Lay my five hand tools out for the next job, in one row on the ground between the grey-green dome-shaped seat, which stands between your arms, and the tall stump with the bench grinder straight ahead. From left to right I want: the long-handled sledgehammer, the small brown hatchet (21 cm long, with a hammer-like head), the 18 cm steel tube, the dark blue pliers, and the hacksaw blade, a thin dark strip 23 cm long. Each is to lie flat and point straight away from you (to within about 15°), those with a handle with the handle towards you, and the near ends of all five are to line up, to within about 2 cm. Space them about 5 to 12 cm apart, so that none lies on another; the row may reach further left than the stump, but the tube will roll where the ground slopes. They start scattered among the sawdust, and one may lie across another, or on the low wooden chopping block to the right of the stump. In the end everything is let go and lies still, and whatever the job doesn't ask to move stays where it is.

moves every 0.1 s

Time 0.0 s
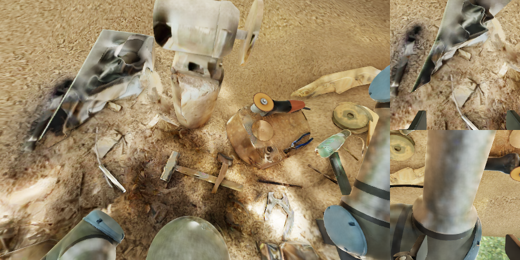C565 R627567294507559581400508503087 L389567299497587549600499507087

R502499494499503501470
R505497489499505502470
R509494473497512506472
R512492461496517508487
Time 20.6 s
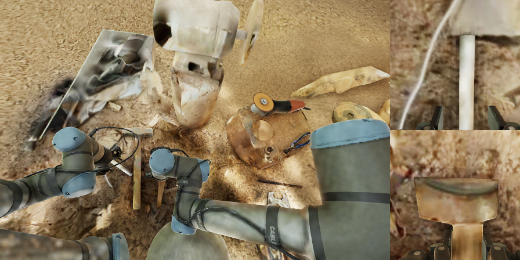C565 R465699284487599502599512510034 L411690296503600500551499586053

L500507501
L500504500
hold
hold
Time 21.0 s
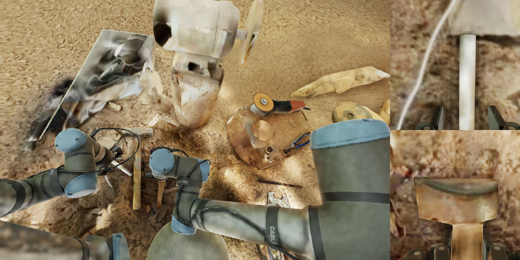C565 R465699284487599502599512510034 L411692295503600500551499586053

R500500501500500500518 L500499501501500500460
R500500501500500500518 L500499501501500500460
R500500500500500500518 L500500501500500500460
R500500500500500500511 L500500501500500500465
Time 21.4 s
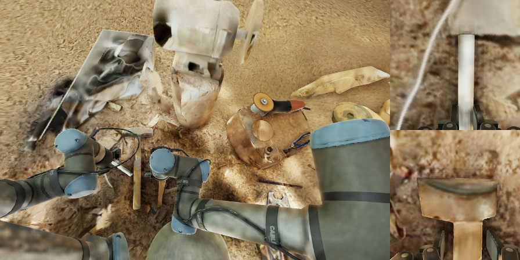C565 R465699284487599502599512510051 L412692296503600500551498586017

R501489499 L500500501500500500481
R503478499 L500499500500500500483
R510455500 L500500500500500500483
R516442500499501500500 L500500500500500500483
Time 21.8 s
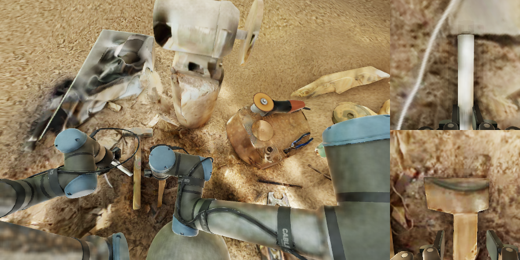C565 R467688284487599502599512510051 L412692295503600500551498586016

R532435504499503499500 L499488501
R544439506499506499500 L499476501
R558447510499508498500 L510456498501504501490
R562452511499509498500 L521446495501507501490
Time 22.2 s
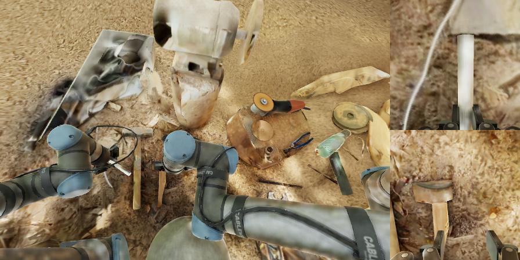C565 R483667287489599502599511502051 L413682295503600500553498585016

R567459513499509498500 L545456488501516501490
R569463513499509499500 L560475484501522500490
R571466514498509499500 L573493480500527500490
R571467514498509498500 L573497480500526500490
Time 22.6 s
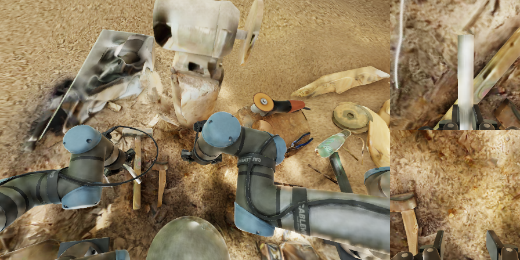C565 R508653292491600501599510491051 L435673289503600500573498568016

R571468514498509498500 L573499480500526501490
R572468514499509498500 L573500479501526501490
R570466517499509499500 L573499480501526501490
R569465518499509498500 L574500480501526500490
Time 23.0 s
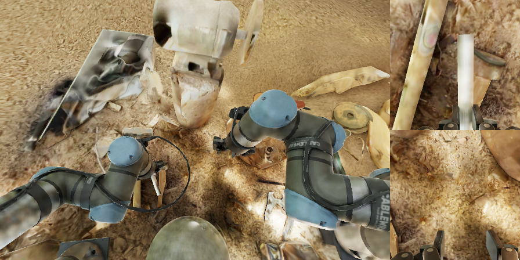C565 R534640298493600501598507480051 L462673282502600500591498540016

R566464524499509498500 L572503481501526500490
R564463526499510498500 L571507480500526500490
R560460532499510498500 L555521485500520500490
R558459534499509498500 L539534490500514500490
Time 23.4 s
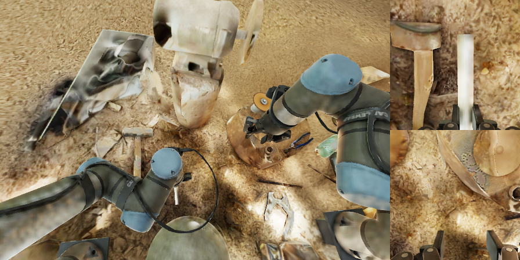C565 R557626308495600501594505468051 L485678275502600499599498513016

R553457540499509498500 L516536496500506500490
R550456542499509499500 L508528498
R545454546499509499500 L501513500
R543454548500509499500 L500506500
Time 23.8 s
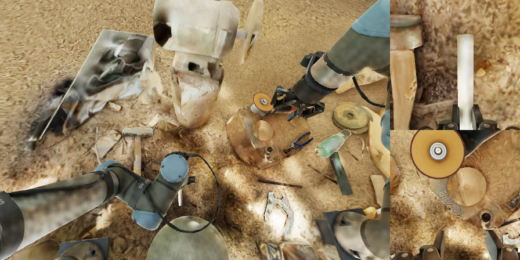C565 R574610324497600500590503457051 L487687275502600499600498509016

R542454550500509498500
R542456550500509498500
R541456549499508498500
R541456549499508498500
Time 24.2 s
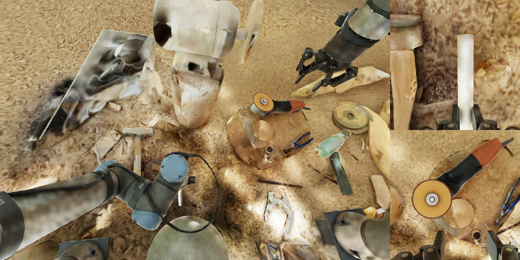C565 R590593342499600500585501447051 L487687275502600499600498509017

R536461544499506499500
R532467538500504499500
R522478526
R515484519
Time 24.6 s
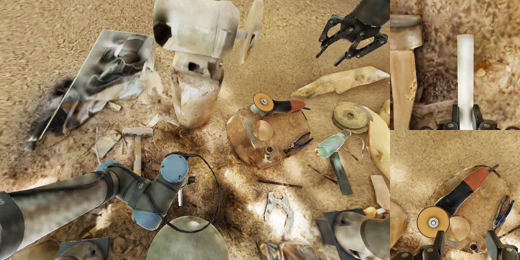C565 R600582355500600500582500443051 L487687275502600499600498509017

R507493509
R502497504
hold
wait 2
L500508500
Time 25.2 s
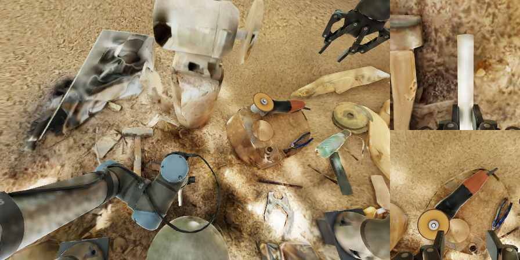C565 R601580356500600500582500443051 L487687275502600499600498509017

L499516500
L498523500
L498523500500499501490
L498519500
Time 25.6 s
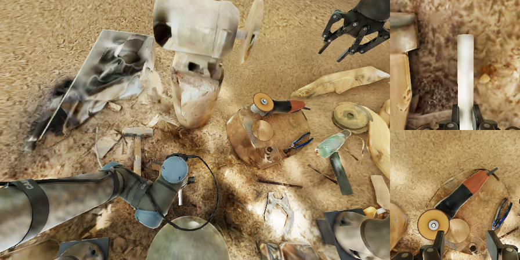C565 R601581356500600500582500443051 L487694275502600500600499509017

L499514499
L499507499
L499504498
L499501499
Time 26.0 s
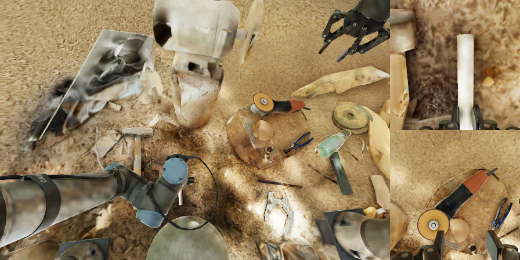C565 R601581356500600500582500443051 L487696275501600500600499510017

L500501499
hold
L500501499500500500531
L499501499500500500531
L500501499500500500531
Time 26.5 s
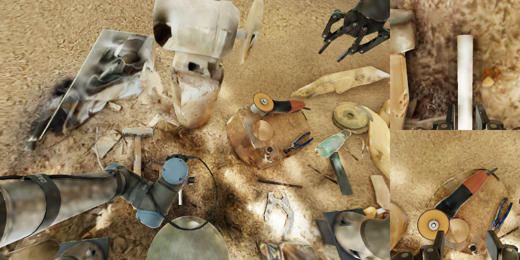C565 R601581356500600500582500443051 L487696275501600500600499510034

L500501498499500500521
L500489499499500500507
L499478499
L505455500500498500500
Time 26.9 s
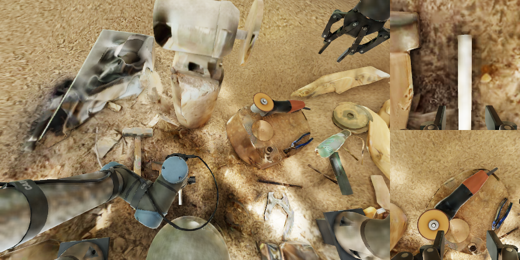C565 R601581356500600500582500443051 L487691275501600499599499510048

L511442500500495500500
L536446500501487501500
L555463499500481501500
L572485498500476502500
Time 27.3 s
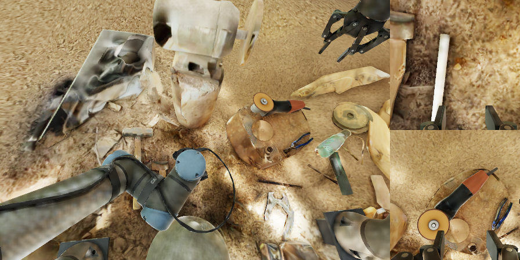C565 R601581356500600500582500443051 L501674276501600500596499527048

L573495498500475502500
L576501498500474502500
L575501498500475502500
L575502498500475501500
